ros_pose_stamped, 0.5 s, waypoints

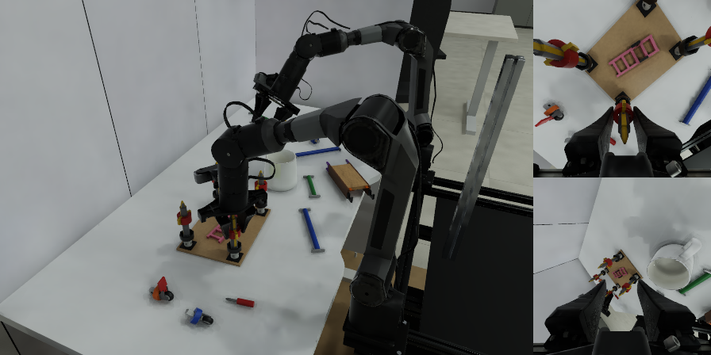R 364 -28 189, 29 55 -78, -56 -57 -61, 49. L 299 271 87, 9 -9 -99, -60 -80 1, 31. Camera -31 842 643, 34 -77 -55, -91 -41 0
right_pose: {position: {x: 0.3635, y: -0.0285, z: 0.1889}, orientation: {x: -0.884, y: 0.331, z: -0.042, w: 0.328}}
right_gripper: {position: 0.0494}
left_pose: {position: {x: 0.2995, y: 0.2710, z: 0.0869}, orientation: {x: 0.947, y: -0.315, z: 0.058, w: 0.027}}
left_gripper: {position: 0.0306}

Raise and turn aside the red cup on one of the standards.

right_pose: {position: {x: 0.3636, y: -0.0284, z: 0.1888}, orientation: {x: -0.884, y: 0.331, z: -0.042, w: 0.328}}
right_gripper: {position: 0.0499}
left_pose: {position: {x: 0.2984, y: 0.2708, z: 0.0961}, orientation: {x: 0.947, y: -0.313, z: 0.062, w: 0.024}}
left_gripper: {position: 0.0264}
